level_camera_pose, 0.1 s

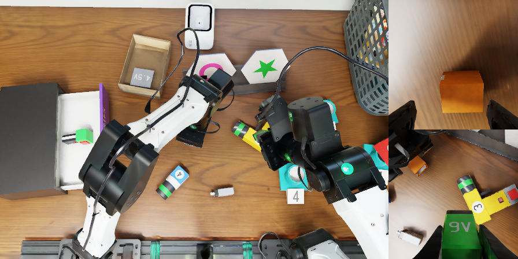R 170 680 222, -29 83 48, 86 0 51, 27. L 11 844 283, -7 100 -1, 32 3 95, 57. Camera 900, 2 94 33, 100 -2 0
R542670305471583548586500551027 L503711321493600499532503595057

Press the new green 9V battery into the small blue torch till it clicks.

R542670305471583548586500551000 L502706317495600503555500584058
